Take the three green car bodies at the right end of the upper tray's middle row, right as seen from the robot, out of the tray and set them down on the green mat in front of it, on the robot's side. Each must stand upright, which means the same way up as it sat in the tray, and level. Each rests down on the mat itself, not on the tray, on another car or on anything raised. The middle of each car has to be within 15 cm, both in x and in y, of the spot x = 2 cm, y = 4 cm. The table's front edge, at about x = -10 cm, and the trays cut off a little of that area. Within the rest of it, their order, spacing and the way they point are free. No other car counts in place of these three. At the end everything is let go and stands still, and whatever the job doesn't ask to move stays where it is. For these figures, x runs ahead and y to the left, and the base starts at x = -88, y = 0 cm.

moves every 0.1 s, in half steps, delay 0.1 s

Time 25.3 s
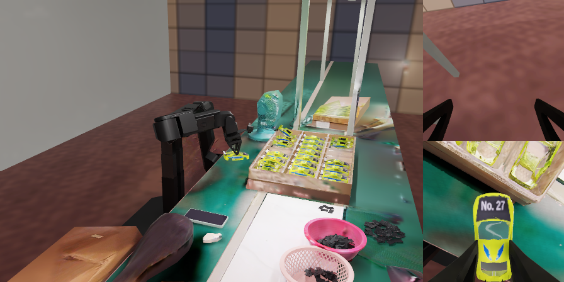C520 R529670662525597504518500402036e450617621 L610766768582553478467512407099e502743816

R457546510501492502490
R474558505
R490572502501498502490
R482590503502496506490
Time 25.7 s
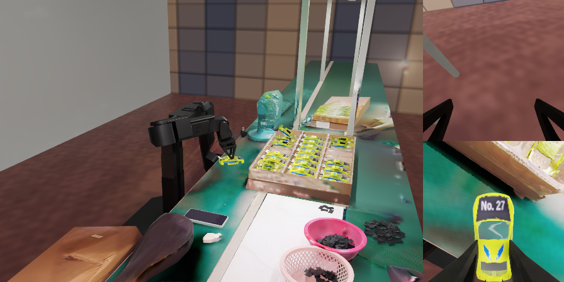C520 R524678664527596505523499403036e447622619 L610766768582553478467512407099e502743816

R481570501
R484556497e501544485
R490550497e503546484
R488550502
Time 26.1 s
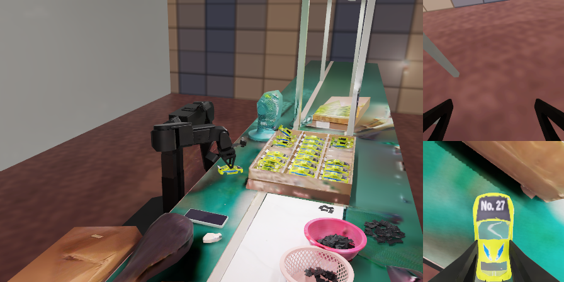C520 R523690664524597505524499403036e450626618 L610766768582553478467512407099e502743816

R490534502502498499490
R491528499
R490528497
R489530498
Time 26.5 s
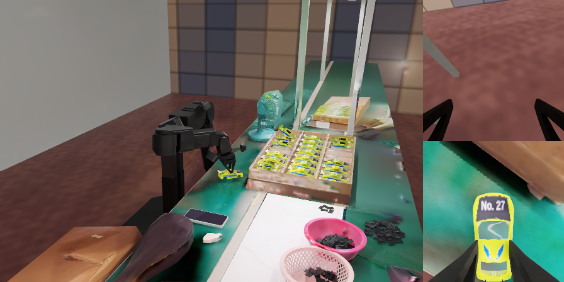C520 R524695664525597506525499403036e451630616 L610766768582553478467512407099e502743816

R489528498e495530491
R489528498e495532491
R489524500
R492512496
